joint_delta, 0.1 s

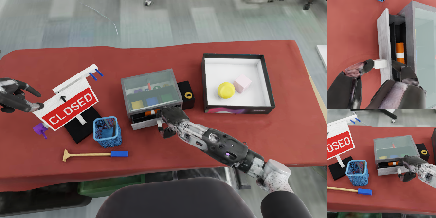R joints -42 -25 49 -83 37 37 22, 418 -36 39, 35 37 -86, 92 3 39, 31, tips 19 11 142, 21 67 146, 4 36 88, -12 31 84, -31 31 83. L joints -73 77 -66 -80 46 40 -31, 438 285 266, 14 -64 -75, 92 37 -14, 29, tips 14 17 140, 13 71 146, 15 37 84, 30 31 80, 47 27 75. Camera 98 -6 766, 46 -7 -89, -16 -99 -1

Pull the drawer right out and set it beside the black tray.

R502499501497501501500469i500500500 L500500500500500500500505t500501500i500499500
